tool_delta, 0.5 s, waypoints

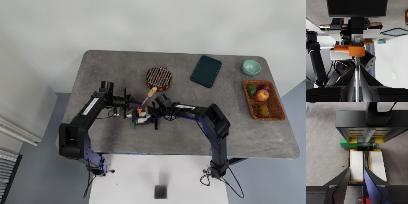R -29 945 409, -70 71 -7, -8 2 100, 26. L -52 782 424, 93 36 6, -5 -3 100, 6. Camera 979, 2 87 49, 100 -2 0

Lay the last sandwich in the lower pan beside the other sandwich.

R500500500500500500504 L500500500500500500494
